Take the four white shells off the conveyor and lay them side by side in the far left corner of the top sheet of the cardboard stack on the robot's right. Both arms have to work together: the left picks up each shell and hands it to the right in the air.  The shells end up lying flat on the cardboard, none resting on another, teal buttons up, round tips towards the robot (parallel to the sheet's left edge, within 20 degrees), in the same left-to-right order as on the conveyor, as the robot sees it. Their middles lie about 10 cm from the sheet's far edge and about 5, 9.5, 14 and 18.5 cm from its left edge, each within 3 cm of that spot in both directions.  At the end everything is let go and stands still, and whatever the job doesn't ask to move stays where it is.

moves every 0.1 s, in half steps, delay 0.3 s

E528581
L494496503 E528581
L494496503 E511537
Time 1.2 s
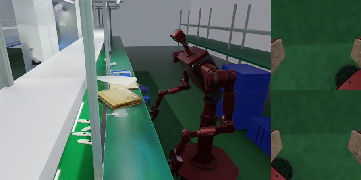C520 R543759735468595497492500600074e634667747 L561759538468595500493498600074e653667537 E501546

L495498503 E501505
L495498503
L494496501
L497490481e499500494
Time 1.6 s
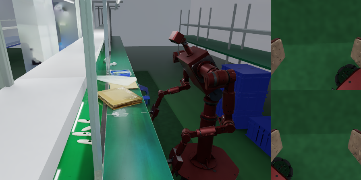C520 R543759735468595497492500600074e634667747 L562759538468595500493498600074e653667537 E505560

L499470431498494498500e502498474
L499438370496490497500e504494448
L499400330496490499500e508488426
L503358310495494503500e508480412
L503320318495502507500e510472404
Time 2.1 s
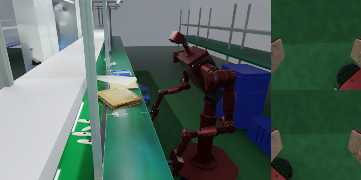C520 R543759735468595497492500600074e634667747 L562754528469595499491498600074e654666533 E505560

L507294343494512513500e508466404
L516286379489524516500e508462412
L524290413485530516500e507460420
L527318446484530514500e505462432
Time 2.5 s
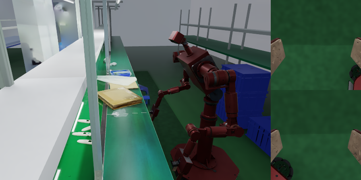C520 R543759735468595497492500600074e634667747 L562722491466594495490501600074e655661515 E505560

L526362468484526510500e502468450
L518420487489516504500e501480470
L507470495496506501500e502492490
L502494500
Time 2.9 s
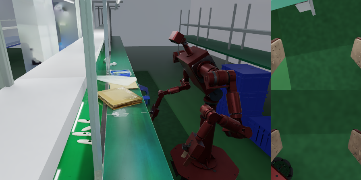C520 R543759735468595497492500600074e634667747 L567681474455589494511512599074e657654500 E505560

hold
hold
hold
L491502505502500502500e496502501
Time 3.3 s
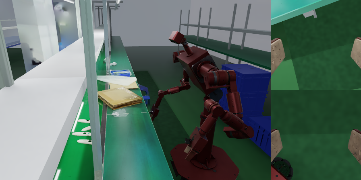C520 R543759735468595497492500600074e634667747 L569674472454588494515515598074e656652496 E506560

L473506518506500503500e480506499
L447508536510502502500e459508493
L422510552514504502500e439510488
L406510563516504503500e427510488
L390506577518504503500e411506485
L384502584516504501500e401500485
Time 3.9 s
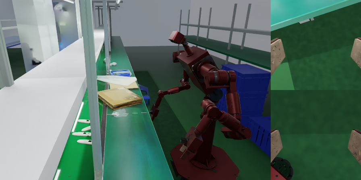C520 R543759735468595497491500600074e634667747 L561675478452588499516510598074e651653495 E506560

L382496588512504500500e391492486
L382490586511504498500e385482485
L387486580507502495500e383472486
L395482569503498494500e387462487
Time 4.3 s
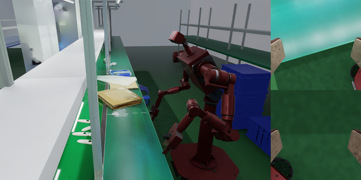C520 R543759735468595497491500600074e634667747 L538677494452587511517498598074e632653492 E506560

L403478557499496496500e394454490
L411476544497492495500e402448492
L424476528495490495500e416446494
L433476515490490496500e426446496
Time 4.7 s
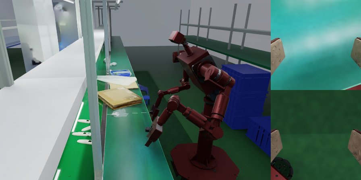C520 R543759735468595497491500600074e634667747 L516675511456589514516492598074e608647489 E506560

L444478505492488499500e442452496
L453478500492488501500e454458498
L466482496494492501500e466466498
L480488497496496499500e482480499
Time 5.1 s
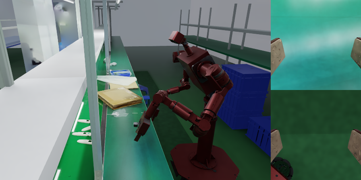C520 R543759735468595497491500600074e634667747 L500672516459591507508497600074e591637488 E506560

L492494499e492492501
hold
hold
hold
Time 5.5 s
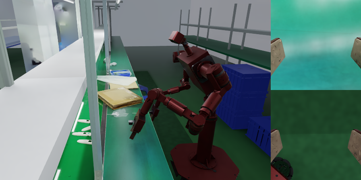C520 R543759735468595497491500600074e634667747 L494669516458591501503501600074e584631488 E506560

hold
R501494480496496501500e507498495
R510474429487488506500e523496484
R522444366474480512500e548488469
R532410319463474518500e566480456
R539366288453470525500e580470444
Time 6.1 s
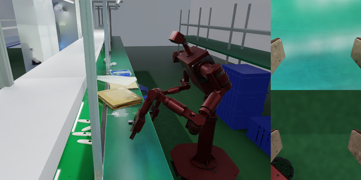C520 R544758731467594494489502599074e636667746 L494668515459591501503501600074e584630488 E506560

R542322284448472530500e587460438
R540282300445478537500e590448432
R530256335446484542500e587440431
R520250380452490543500e574438435
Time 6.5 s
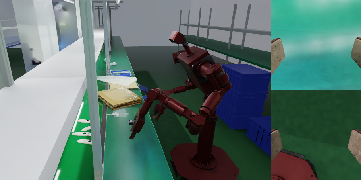C520 R550734691457581460466527590074e650662736 L494668515459591501503501600074e584630488 E506560

R513258423459498542500e564436442
R505294460468504535500e551442450
R503338482475506526500e537452462
R501408494487504516500e520472479
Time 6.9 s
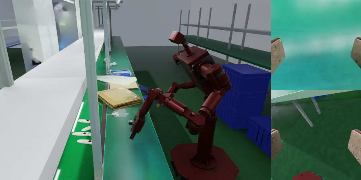C520 R555682659443544430444542572074e667650723 L494668515459591500503501600074e584630488 E506560

R500468500495502505500e508490491
R500496502
hold
hold
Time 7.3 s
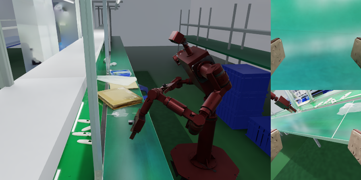C520 R556653655435522427439542567074e674642716 L494668515459591500503501600074e584630488 E506560

hold
B505500498
B510501496
B515502494
B518502494
B519503493
B519503493
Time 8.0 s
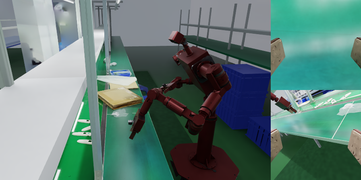C520 R555653655435522427439542567074e673642715 L493668516459591501503501600074e583630488 E506560

B519503493
B519503493
B519503493
B519503493
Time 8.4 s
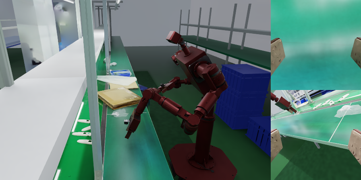C520 R550653656434522428440542568074e670642715 L487668517459591501504501600074e576630488 E506560

B519503493
B519503493
B519503493
B519503493
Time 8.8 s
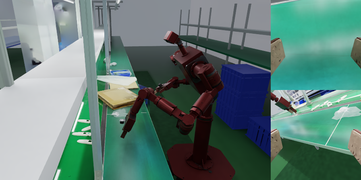C520 R546653657433522429441542569074e666642713 L480668518459591502506501600074e569630489 E506560

B519503493
B519503494
B519503493
B519503493
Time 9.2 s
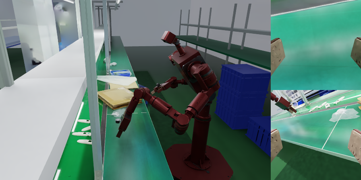C520 R541653657432522430442542570074e662642712 L473668520459591502507501600074e562630489 E506560

B519503494
B519503493
B519503493
B518503493
